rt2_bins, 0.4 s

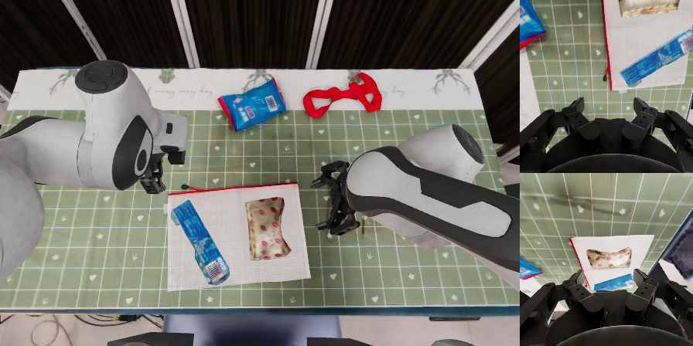R 362 -142 148, -5 51 -86, -100 -9 0, 85. L 436 205 150, 0 0 -100, -100 -2 0, 85. Camera 151 -15 851, 37 0 -93, 3 -100 1

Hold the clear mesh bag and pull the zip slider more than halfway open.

0 128 128 128 128 128 128 0 127 128 129 128 128 128 1
